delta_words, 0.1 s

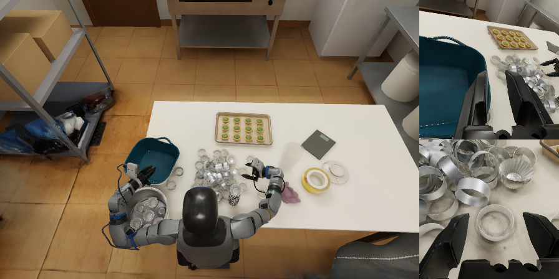R 177 1086 531, -81 47 35, 40 0 92, 63. L -266 911 458, 52 25 82, 84 -34 -43, 20. Camera 1123, -1 83 56, 100 1 0

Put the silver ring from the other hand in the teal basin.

R left 5 down 24 away 2 tipaway 0 open 1 L right 0 tipaway 0 open 1
